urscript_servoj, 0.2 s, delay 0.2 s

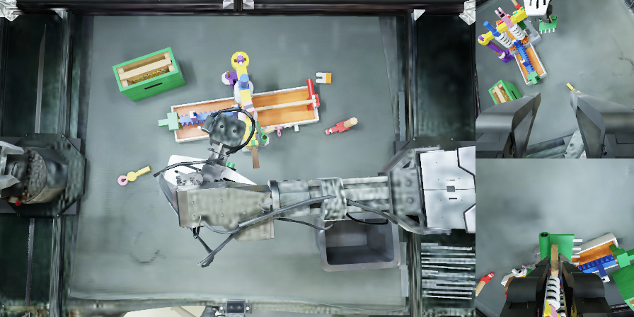R joints 3 33 -35 -11 97 114, 4 31 150, 20 -10 -97, 34 94 -3, 8. L joints -4 -63 32 3 77 20, 11 308 320, 0 -68 -73, -92 29 -27, 32. Camera -5 -7 717, 7 1 -100, 1 -100 0
servoj([0.0532, 0.5821, -0.6114, -0.1997, 1.6880, 1.9816]) # right
rq_move(224) # right
servoj([-0.0670, -1.1006, 0.5556, 0.0520, 1.3495, 0.3414]) # left
rq_move(128) # left

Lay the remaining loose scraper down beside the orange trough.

servoj([0.0956, 0.6509, -0.6066, -0.2022, 1.6367, 1.9625]) # right
rq_move(255) # right
rq_move(127) # left
